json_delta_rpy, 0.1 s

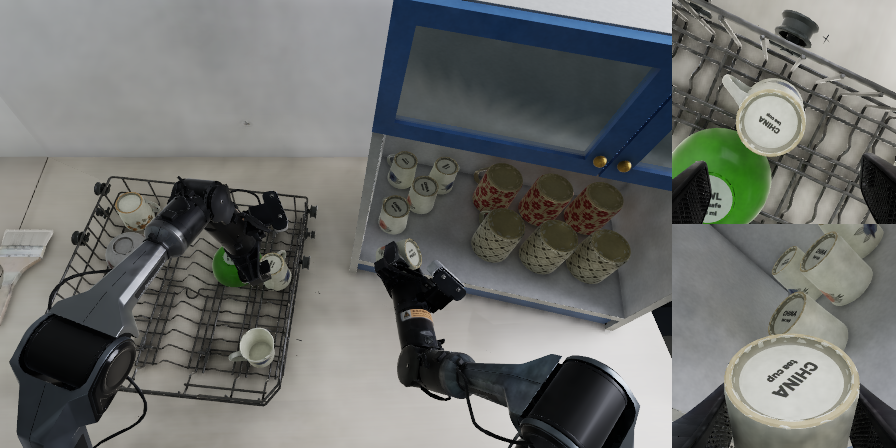R 364 -178 161, 96 -3 -27, -22 -67 -71, 59. L 386 90 139, 6 -25 -97, -95 -31 2, 82. Camera 11 -2 871, 52 -7 -85, -6 -100 4

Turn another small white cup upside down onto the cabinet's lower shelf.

{"right": {"position": {"x": 4.9, "y": -8.3, "z": -0.6}, "rotation": {"roll": -4.2, "pitch": 0.1, "yaw": -0.6}, "grip": 0.41}, "left": {"position": {"x": 0.5, "y": 0.0, "z": 0.4}, "rotation": {"roll": 0.2, "pitch": 0.0, "yaw": 0.0}, "grip": 0.83}}
